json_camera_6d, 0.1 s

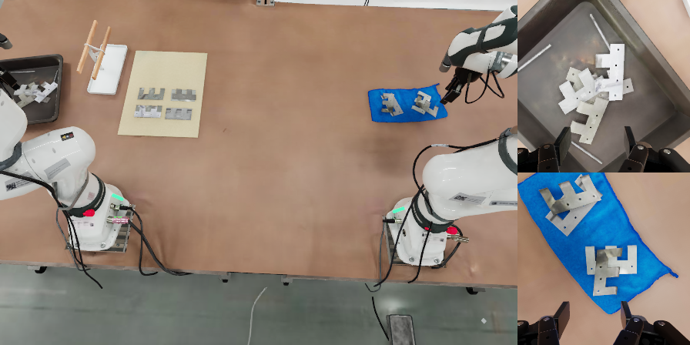R 674 -277 1148, -2 38 92, 50 -80 34, 62. L -886 -316 1135, -1 38 93, 86 48 -19, 63. Camera 1067, 2 -37 -93
{"right": {"position": [0.674, -0.277, 1.148], "rotation": [-0.865, -0.470, 0.177, 0.502, -0.797, 0.337], "gripper": 0.062}, "left": {"position": [-0.886, -0.316, 1.135], "rotation": [0.514, -0.794, 0.326, 0.858, 0.479, -0.187], "gripper": 0.063}}

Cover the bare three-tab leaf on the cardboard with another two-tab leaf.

{"right": {"position": [0.667, -0.282, 1.181], "rotation": [-0.864, -0.484, 0.141, 0.502, -0.803, 0.319], "gripper": 0.063}, "left": {"position": [-0.859, -0.337, 1.160], "rotation": [0.512, -0.794, 0.328, 0.859, 0.483, -0.171], "gripper": 0.063}}
